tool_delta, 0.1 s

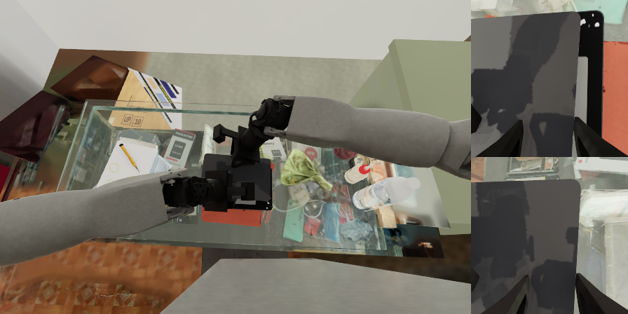R -2 660 245, -46 86 -21, 1 24 97, 41. L -7 655 147, 47 86 20, -1 23 -97, 44. Base. Head 0 69. Camera 702, 0 93 36, 100 0 0

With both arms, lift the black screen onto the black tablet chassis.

R502488502502500498499 L502498499503500499499 E500500
